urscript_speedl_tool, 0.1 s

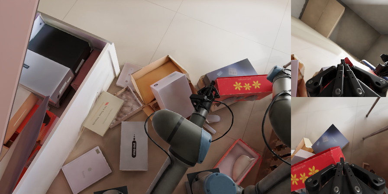R 700 1184 524, -19 95 25, 92 26 -30, 0. L 364 1176 529, 44 4 89, 74 -58 -34, 0. Camera 1579, 0 93 36, 100 0 0

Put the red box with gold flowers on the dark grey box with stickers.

speedl(in_tool([0.001, 0.024, 0.011, -0.06, -0.05, 0.01]), a=5) # right
rq_move(254) # right
speedl(in_tool([-0.020, 0.008, 0.012, 0.00, 0.00, 0.00]), a=5) # left
rq_move(255) # left
